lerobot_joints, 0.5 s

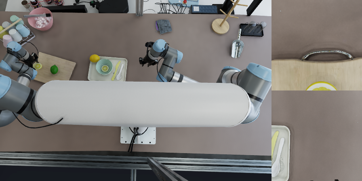R joints 34 -52 102 -88 117 72, 423 -47 174, 0 22 -98, -1 -98 -22, 40. L joints -76 -87 -74 -124 -135 -93, 457 827 61, -1 0 -100, 95 -32 -1, 59. Camera -163 19 1561, 27 0 -96, 1 -100 0
{"right_j1.pos": 33.8, "right_j2.pos": -52.0, "right_j3.pos": 101.8, "right_j4.pos": -87.5, "right_j5.pos": 117.3, "right_j6.pos": 71.7, "right_grip.pos": 46, "left_j1.pos": -75.5, "left_j2.pos": -87.2, "left_j3.pos": -73.8, "left_j4.pos": -123.8, "left_j5.pos": -134.5, "left_j6.pos": -92.7, "left_grip.pos": 67}

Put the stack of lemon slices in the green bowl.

{"right_j1.pos": 33.8, "right_j2.pos": -52.0, "right_j3.pos": 101.8, "right_j4.pos": -87.5, "right_j5.pos": 117.3, "right_j6.pos": 71.7, "right_grip.pos": 46, "left_j1.pos": -76.2, "left_j2.pos": -86.2, "left_j3.pos": -77.7, "left_j4.pos": -120.4, "left_j5.pos": -134.8, "left_j6.pos": -91.9, "left_grip.pos": 21}
